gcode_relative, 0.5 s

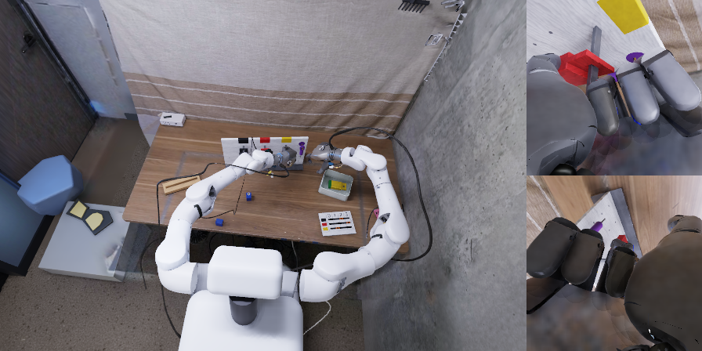R 615 -260 249, 3 7 -100, -85 -52 -6, 52, tips -27 -133 239, -24 -191 239, -4 -138 138, 19 -142 130, 32 -145 124. L 734 -120 163, 86 8 -50, 10 -100 0, 42, tips -51 142 230, -50 193 231, -18 138 131, 4 142 127, 23 144 123. Camera -184 -41 1394, 54 2 -84, 7 -100 2

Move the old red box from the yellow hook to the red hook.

T1 G91 G1 X-29.3 Y10.6 Z-7.4 A5.6 B12.8 C-15.0 S54.8
T2 G91 G1 X-15.4 Y-2.1 Z-3.4 A0.0 B0.0 C0.0 S0.0
